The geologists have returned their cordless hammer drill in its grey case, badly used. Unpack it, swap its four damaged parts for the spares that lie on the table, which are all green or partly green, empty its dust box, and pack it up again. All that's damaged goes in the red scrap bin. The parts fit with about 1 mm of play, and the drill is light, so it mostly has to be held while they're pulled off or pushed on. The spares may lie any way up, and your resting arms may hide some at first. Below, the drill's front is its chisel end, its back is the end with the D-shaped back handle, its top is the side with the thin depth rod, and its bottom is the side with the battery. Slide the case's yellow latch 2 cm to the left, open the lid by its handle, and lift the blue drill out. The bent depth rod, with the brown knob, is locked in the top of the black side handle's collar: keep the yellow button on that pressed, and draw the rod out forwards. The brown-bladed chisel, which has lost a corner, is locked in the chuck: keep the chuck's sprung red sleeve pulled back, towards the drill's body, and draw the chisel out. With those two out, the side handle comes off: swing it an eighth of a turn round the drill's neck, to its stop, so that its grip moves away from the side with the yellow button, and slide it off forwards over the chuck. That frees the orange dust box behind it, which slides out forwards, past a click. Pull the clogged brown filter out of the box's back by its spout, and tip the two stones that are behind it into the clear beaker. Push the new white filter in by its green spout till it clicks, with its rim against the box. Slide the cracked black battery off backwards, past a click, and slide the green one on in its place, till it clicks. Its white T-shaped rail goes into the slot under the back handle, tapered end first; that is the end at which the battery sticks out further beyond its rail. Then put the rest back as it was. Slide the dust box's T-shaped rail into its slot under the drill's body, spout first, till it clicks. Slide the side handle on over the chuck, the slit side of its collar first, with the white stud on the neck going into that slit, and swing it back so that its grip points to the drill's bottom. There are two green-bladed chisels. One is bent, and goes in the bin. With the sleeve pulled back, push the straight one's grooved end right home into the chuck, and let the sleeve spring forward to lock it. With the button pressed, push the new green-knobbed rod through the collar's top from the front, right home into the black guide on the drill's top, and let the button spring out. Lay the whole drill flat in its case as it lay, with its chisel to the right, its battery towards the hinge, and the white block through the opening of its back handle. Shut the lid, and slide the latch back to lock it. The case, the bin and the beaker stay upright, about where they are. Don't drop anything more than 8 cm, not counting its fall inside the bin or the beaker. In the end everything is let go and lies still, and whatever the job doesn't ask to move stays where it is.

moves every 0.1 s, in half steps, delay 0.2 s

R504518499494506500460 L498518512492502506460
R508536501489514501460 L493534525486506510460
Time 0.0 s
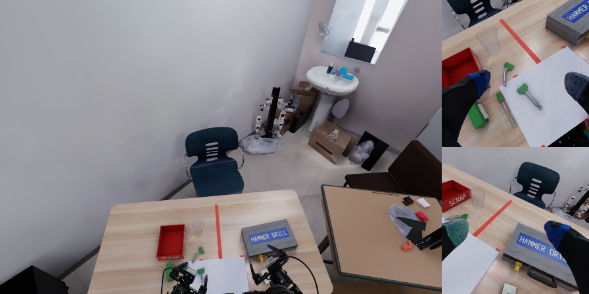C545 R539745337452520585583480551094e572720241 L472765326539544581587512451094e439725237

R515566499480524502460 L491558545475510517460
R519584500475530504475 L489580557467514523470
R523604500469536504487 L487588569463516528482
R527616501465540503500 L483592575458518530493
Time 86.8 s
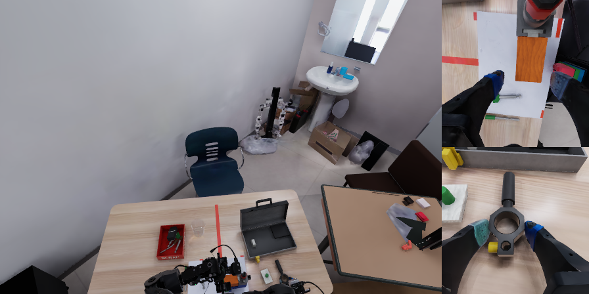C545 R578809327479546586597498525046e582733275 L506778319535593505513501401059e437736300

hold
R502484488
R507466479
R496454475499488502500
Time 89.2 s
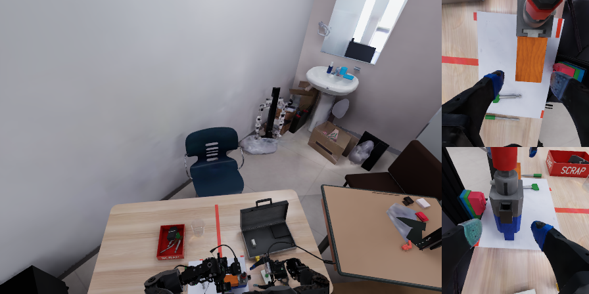C545 R532784323406532490489499599061e585725296 L506778319535593505513501401059e437736300

hold
hold
hold
hold
hold
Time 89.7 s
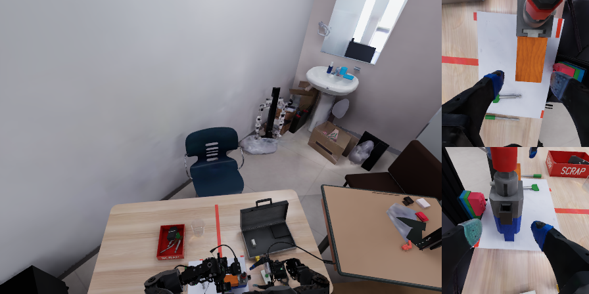C545 R532784323406532490489499599061e585726295 L506778319535593505513501401059e438736300

R486506497498508499500 L505510498497508501500
R470510494496514499500 L512522496494514500500
R455514489497508501500 L513534498496510501500
R448514493 L512538502
R451510496 L510532501
R463508498 L507528498e517522482
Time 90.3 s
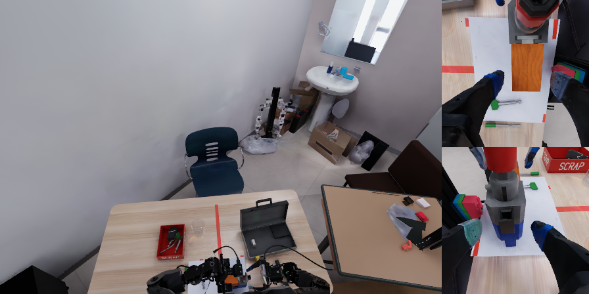C545 R525787322406533495495501600061e585727293 L509783319536593501506499400059e440737300

R483504501502500501469 L502516501e512518483
R493502502502500501469 L501506498
R499500502500502500481 L499502504
R499500502501502498487 L498500506
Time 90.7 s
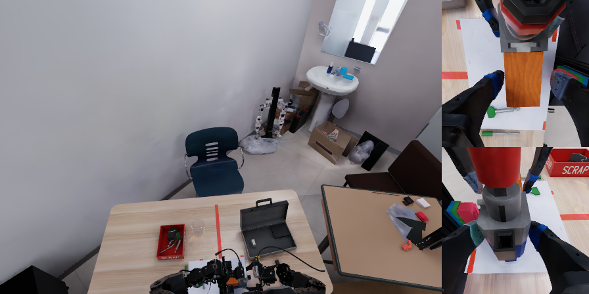C545 R520788321405532495495501600047e583730293 L511787317536593499505497400059e442740298

R499500502501500498487 L496500505
R499500502502500501487 L496500505
L497500503
hold
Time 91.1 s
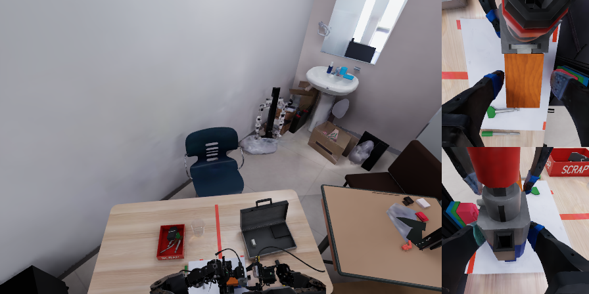C545 R520788321405532496496501600044e583730293 L511787318536593500505497400059e442740298

hold
hold
L497500503503498499500
L496500507504498495500
L496498505
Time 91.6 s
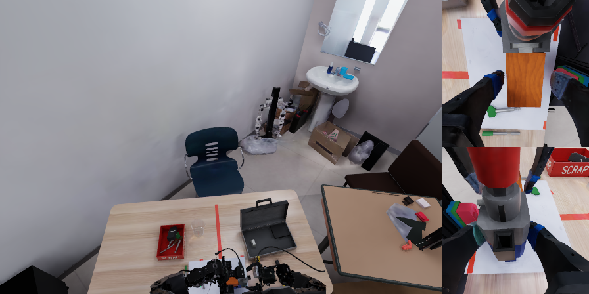C545 R520788321405532495495501600044e583730293 L510787318535594500506498400059e442740298

hold
hold
L503498497
hold
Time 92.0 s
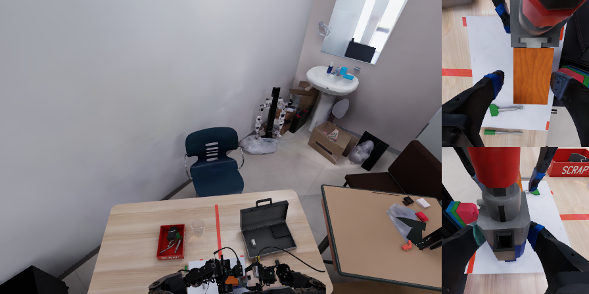C545 R520788321405532496495501600044e583730293 L509787319536593502507499400059e441739297

hold
hold
hold
L500500500500500500461
L500500500500500500461
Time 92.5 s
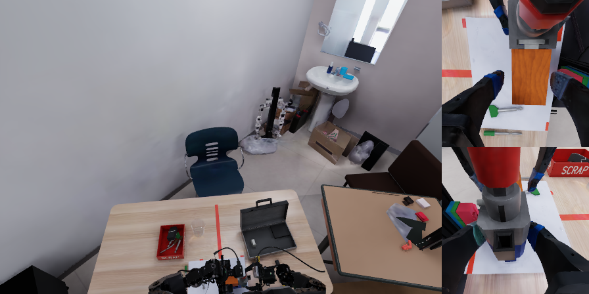C545 R520788321405532496495500600044e583730293 L510787319537593502507499400059e441739297

L500500500500498500473
L499500502502498501483
L499500502500500500483
L499500502500500500483
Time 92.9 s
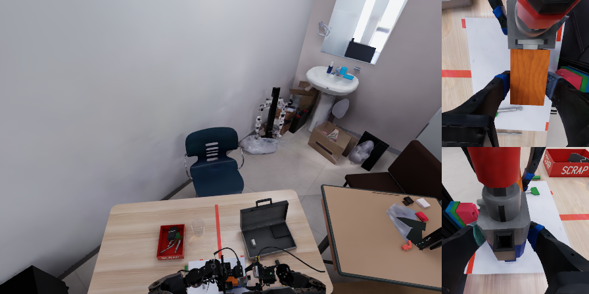C545 R520788321405532496496500600044e583730293 L510787319537593502506500400038e441739297

L499494502
L500488500
L500482500
L503480499
L503480499
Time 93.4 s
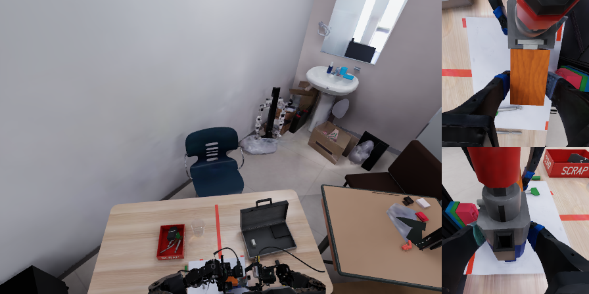C545 R519788321405532496495500600044e583730293 L509786319537593502507500400038e441739297

L502480501
L502480501
L502482501
L502482501
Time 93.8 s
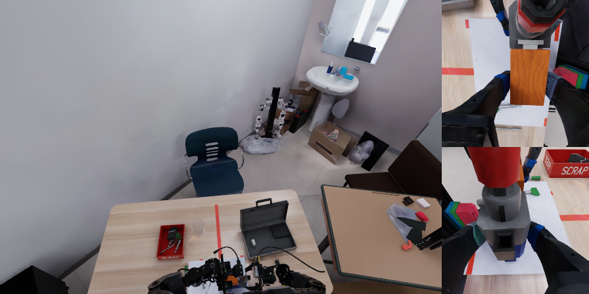C545 R519788321405532496495500600044e583730293 L509783319537593502507499400038e440739298

L502484501
L501488503
L499494502
L499496502
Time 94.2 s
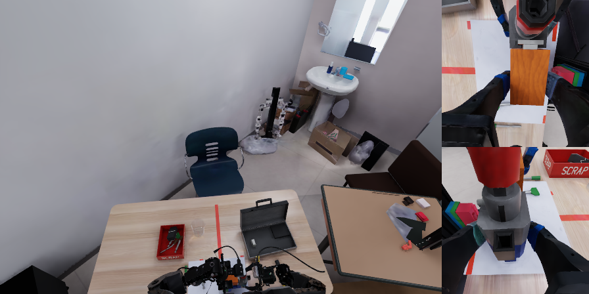C545 R519788321405532496495500600044e583730293 L509780319537593502506499400038e440738298

hold
hold
L499488502
L499480502
L497472501
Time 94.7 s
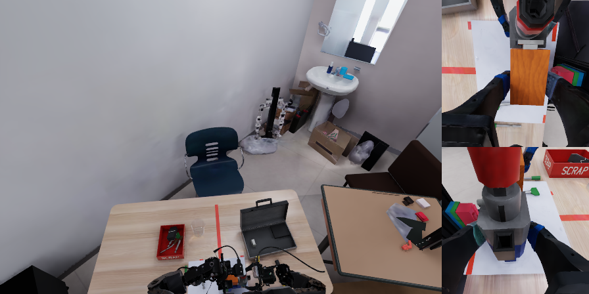C545 R519788321405532496495500600044e583730293 L509780319537593501506499400038e440738299

L496472501
R500500500500500500521 L489464501e486476523
R502500501500500500521 L485456501e480466527
R503500499500500500515 L484460503
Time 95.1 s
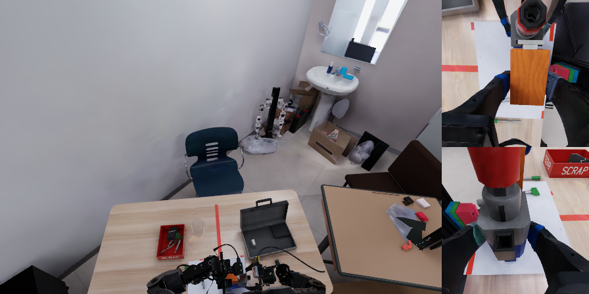C545 R519788321405532496496500600048e583730293 L508774319538593501507498400038e439736300

L488468498
R523496501 L483490507514504496490
R544488502 L475506517528504493490e455480472
R565482514501504496500 L463518517538508488490e438476441
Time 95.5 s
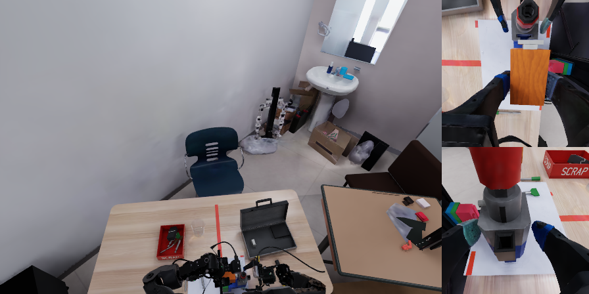C545 R520787322405530496496500600063e583729293 L506768319538592503506501400038e435732302

R571476520502508494500 L458522511543512485490
R549468555509524492500 L454516510544512483490
R525460587515540493500 L458504507544512483490
R506448608521550494465 L454492510546512484490
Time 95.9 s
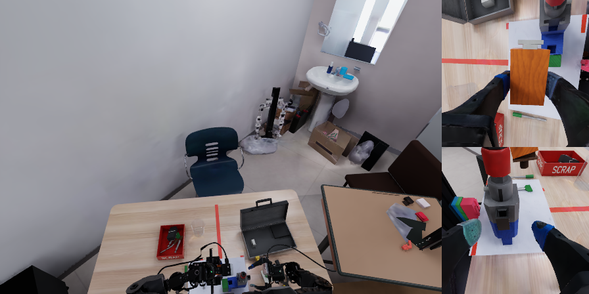C545 R533783328406534505505498600063e587724292 L497769327549581533504536407038e423725289

R502448613520554492465 L453484514546512482490e466444433
R503444615517556493477 L445478519553510482490e473444442
R500444612516556495495 L434476526560508480490
R489450594493554502500 L432478525561510481490
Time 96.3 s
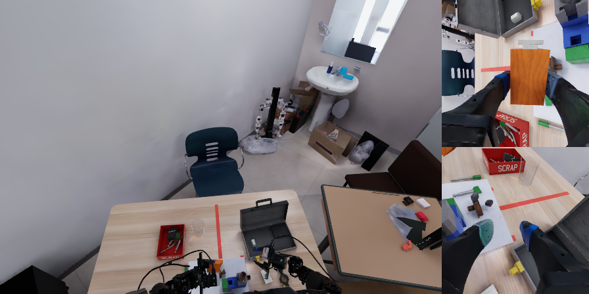C545 R535774348416535541538485591031e590720290 L491765329562560551503563423038e415716278

R477454579471552511500 L429480529563510482490
R465458558457542519500 L431478529561510483490
R463458547454538524500 L433476530560510485490
R460462537449534525500 L444468527552508484490
